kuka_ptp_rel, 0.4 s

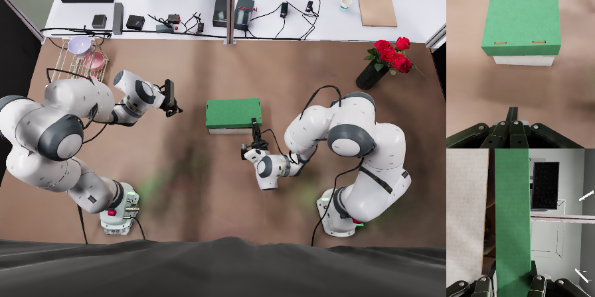R joints 38 34 30 -143 -127 87 71, 377 -122 103, 98 18 -11, 9 8 99, 40. L joints -40 2 12 -145 -66 150 115, 423 253 131, 4 -53 -85, -100 -8 0, 0. Camera -147 4 1219, 32 2 -95, 3 -100 -1

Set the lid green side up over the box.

R: PTP_REL {A1 1.03, A2 2.08, A3 -0.79, A4 0.55, A5 -0.39, A6 -2.82, A7 0.88}
R: GRIP(5.6)
L: GRIP(0.0)
